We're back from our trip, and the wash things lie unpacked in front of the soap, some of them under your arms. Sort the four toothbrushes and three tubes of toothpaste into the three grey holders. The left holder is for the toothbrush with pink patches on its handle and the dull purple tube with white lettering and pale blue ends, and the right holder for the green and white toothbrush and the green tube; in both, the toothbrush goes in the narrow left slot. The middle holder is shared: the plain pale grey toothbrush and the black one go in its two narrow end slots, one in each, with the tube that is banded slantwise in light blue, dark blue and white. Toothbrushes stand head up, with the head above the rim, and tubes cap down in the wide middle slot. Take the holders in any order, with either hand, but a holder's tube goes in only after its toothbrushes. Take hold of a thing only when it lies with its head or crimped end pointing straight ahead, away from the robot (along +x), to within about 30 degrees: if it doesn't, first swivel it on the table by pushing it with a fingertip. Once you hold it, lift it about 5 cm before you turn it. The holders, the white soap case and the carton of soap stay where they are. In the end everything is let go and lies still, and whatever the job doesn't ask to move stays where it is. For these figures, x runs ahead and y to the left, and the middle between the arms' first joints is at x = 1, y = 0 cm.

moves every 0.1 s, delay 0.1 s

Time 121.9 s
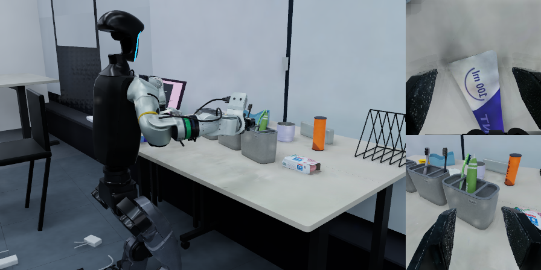C515 R534568541545515588589501454045e471560485 L458611644512599501531498405073e420546632

L499506502
L499502501501500500460
L499501500501500500460
L499501500500500500460
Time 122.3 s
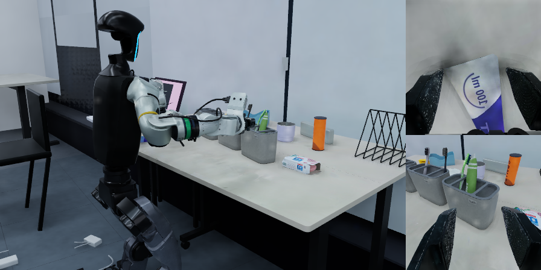C515 R534568541545515588589501454045e471560485 L458612645512599502531498405052e420547632

L498501500500500500460
L498501500500499500460
L499501500500499500460
L499487500
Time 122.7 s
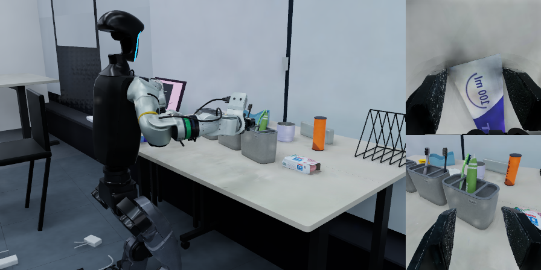C515 R534568541545515588589501454045e471560485 L458612645513599503532498405052e419546632

L498473500
L500462498
L502460497
L500475496
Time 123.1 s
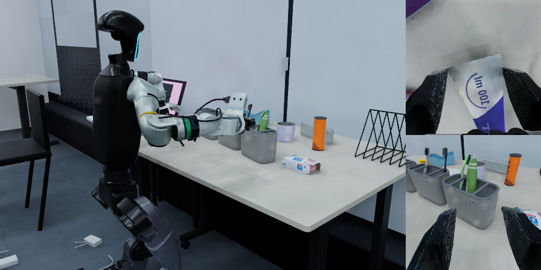C515 R534568541545515588589501454045e471560485 L458601646512599504532500405052e419543632

L499489497
L500497497
L501497498
L502497499
